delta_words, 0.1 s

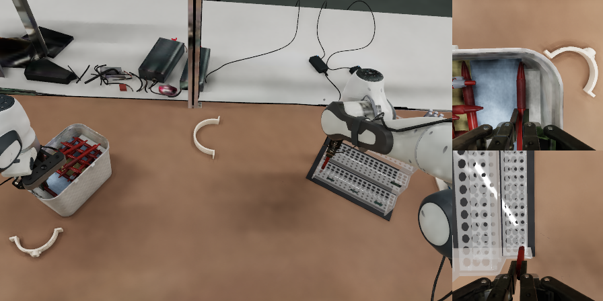R 440 940 664, 4 100 -4, -49 -2 -87, 9. L -467 963 509, -4 100 -6, -55 -7 -83, 9. Camera 1097, 7 82 57, 100 -9 0

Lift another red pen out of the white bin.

R up 1 near 2 tipaway 0 close 9 L right 0 tipaway 0 close 8
